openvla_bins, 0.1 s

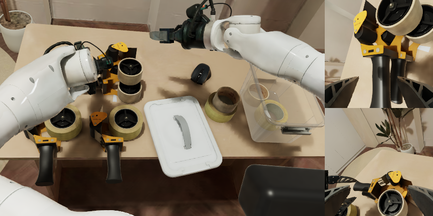R -11 -217 853, -85 -15 50, 52 -26 81, 85. L -224 -124 897, -8 -14 99, 24 96 16, 53. Camera 853, 17 -56 -81

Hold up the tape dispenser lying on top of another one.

128 128 128 128 128 128 255 126 126 139 128 126 128 159
